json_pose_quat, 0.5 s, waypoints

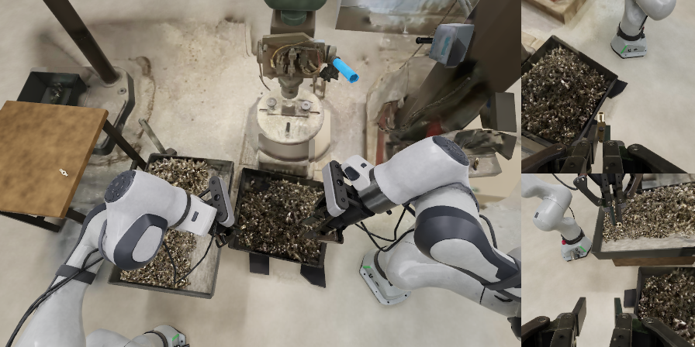R 138 -133 614, 3 64 -77, 91 -33 -24, 34. L 210 45 550, -20 -47 -86, -98 3 21, 10. Camera 6 10 1319, 40 -10 -91, -31 -95 -4
{"right": {"position": [0.138, -0.133, 0.614], "rotation": [0.277, -0.791, -0.510, -0.195], "gripper": 0.034}, "left": {"position": [0.210, 0.045, 0.550], "rotation": [0.244, 0.689, -0.675, 0.096], "gripper": 0.010}}

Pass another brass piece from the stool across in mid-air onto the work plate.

{"right": {"position": [0.126, -0.085, 0.584], "rotation": [0.283, -0.782, -0.520, -0.194]}, "left": {"position": [0.152, -0.015, 0.545], "rotation": [0.296, 0.602, -0.737, 0.082], "gripper": 0.000}}
